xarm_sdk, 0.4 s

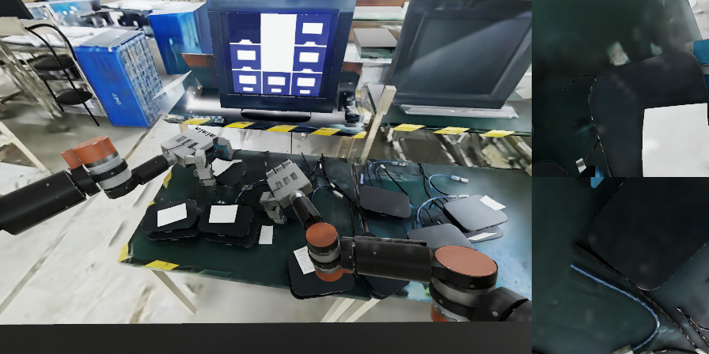R 583 -63 47, -6 -35 -93, -97 25 -3, 136, tips -101 -36 149, -161 -196 130, -130 -213 129, -102 -232 126. L 672 181 123, 0 0 -100, 100 -6 0, 91, tips -103 40 146, -129 162 144, -95 169 143, -60 173 138. Base. Head 0 47. Camera 129 -1 679, 68 1 -73, 0 -100 -1
right.set_servo_cartesian([582.7, -63.5, 47.2, -178.1, -21.0, -105.1])
right.set_gripper_position(811)
right.move_thumb(-100.9, -35.8, 149.1)
right.move_index(-160.7, -196.5, 129.7)
right.move_middle(-130.2, -212.6, 128.9)
right.move_ring(-102.2, -232.2, 125.8)
left.set_servo_cartesian([671.8, 180.7, 122.6, 179.8, -0.2, 86.7])
left.set_gripper_position(532)
left.move_thumb(-102.7, 40.0, 146.2)
left.move_index(-128.7, 161.8, 143.7)
left.move_middle(-94.7, 168.6, 142.6)
left.move_ring(-60.4, 173.2, 138.5)
base.move(0.0, 0.0, 0.0)
head.move(0.0, 47.0)

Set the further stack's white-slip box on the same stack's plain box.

right.set_servo_cartesian([590.1, -80.6, 114.0, -178.1, -20.8, -108.0])
right.set_gripper_position(833)
right.move_middle(-130.7, -213.4, 128.4)
right.move_ring(-102.7, -233.0, 125.3)
left.set_servo_cartesian([665.6, 162.1, 122.3, 179.7, -0.4, 86.9])
left.set_gripper_position(499)
left.move_thumb(-102.6, 40.1, 146.2)
left.move_middle(-95.2, 169.5, 142.6)
left.move_ring(-60.5, 173.3, 138.5)
